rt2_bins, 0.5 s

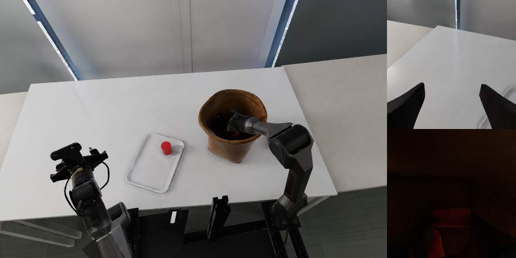R 358 -160 41, 34 -3 -94, 77 -56 30, 48. L 172 393 280, 75 44 -50, 46 -88 -10, 79. Camera -182 21 972, 53 -1 -85, -6 -100 -2

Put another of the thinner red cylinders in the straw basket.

0 128 128 128 128 128 128 243 128 128 128 128 128 128 51
